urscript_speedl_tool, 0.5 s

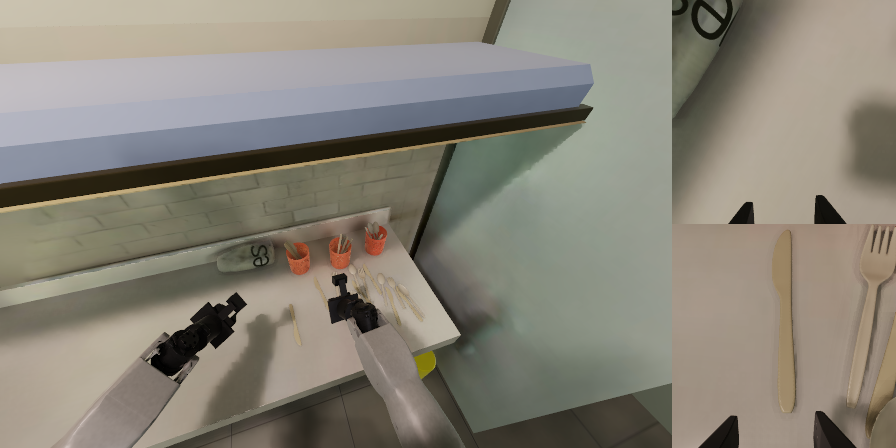R -6 756 396, -40 70 60, 90 17 40, 31. L -310 670 318, 8 69 72, 68 49 -55, 24. Base. Camera 849, 0 70 72, 100 0 0

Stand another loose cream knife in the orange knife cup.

speedl(in_tool([-0.022, -0.016, 0.034, 0.02, -0.01, 0.01]), a=5) # right
rq_move(166) # right
speedl(in_tool([-0.094, 0.048, -0.051, -0.03, 0.08, -0.90]), a=5) # left
rq_move(183) # left
set_base([0.000, 0.000, 0.000])
